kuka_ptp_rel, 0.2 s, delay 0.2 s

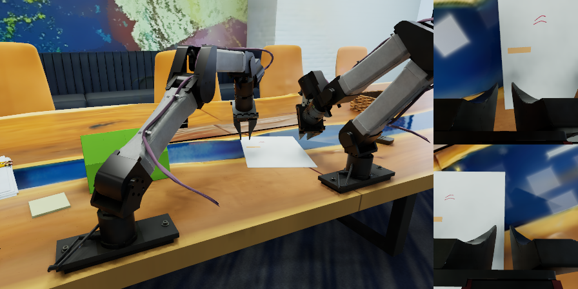R joints 5 55 14 2 24 18, 258 -346 52, 74 -34 -58, -41 -91 0, 25. L joints -56 148 143 -63 -8 -28, 318 -145 64, 33 -23 -92, -45 -89 6, 25. Camera -490 343 363, 85 -40 -33, -43 -90 0

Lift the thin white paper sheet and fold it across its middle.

R: PTP_REL {A1 -0.18, A2 0.09, A3 0.00, A4 0.04, A5 -0.16, A6 -0.10}
R: GRIP(25.2)
L: PTP_REL {A1 0.06, A2 0.11, A3 0.30, A4 -0.23, A5 0.02, A6 0.05}
L: GRIP(25.2)
